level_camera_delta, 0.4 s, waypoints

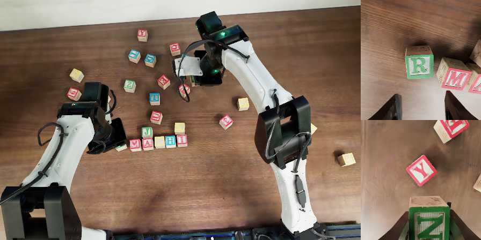R 21 813 426, -32 94 7, -15 -13 98, 31. L -215 826 227, 7 100 1, 93 -7 37, 39. Camera 902, -3 94 34, 100 4 0

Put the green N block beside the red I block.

R523480339502510501469 L500500500500500500499
